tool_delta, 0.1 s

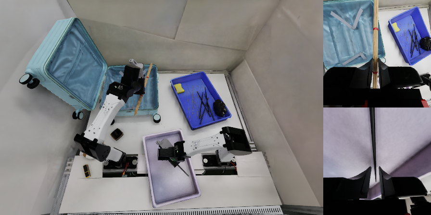R 83 920 166, -12 98 13, 72 0 69, 25. L -110 640 513, 20 63 75, 98 -10 -18, 14. Camera 946, 0 86 52, 100 0 0

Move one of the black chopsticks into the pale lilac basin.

R502501500499502502501 L500500500500500500486
